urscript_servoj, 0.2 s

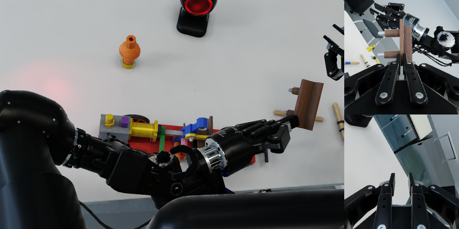R joints 84 -61 -29 109 56 -15 32, 479 -306 242, 88 7 -47, 44 -47 77, 26. L joints -61 8 16 -105 -118 -43 1, 267 -148 262, 39 -92 0, -54 -23 81, 7. Camera 3 197 883, 41 -18 -89, -9 -98 16
servoj([1.4715, -1.0636, -0.5023, 1.8979, 0.9744, -0.2629, 0.5599]) # right
rq_move(180) # right
servoj([-1.0598, 0.1483, 0.2725, -1.8363, -2.0510, -0.7589, 0.0231]) # left
rq_move(235) # left

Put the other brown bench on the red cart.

servoj([1.4382, -1.0718, -0.4541, 1.8989, 0.9560, -0.2831, 0.5451]) # right
rq_move(177) # right
servoj([-0.8488, 0.1158, 0.2130, -1.6748, -2.2082, -0.6299, 0.2654]) # left
rq_move(255) # left
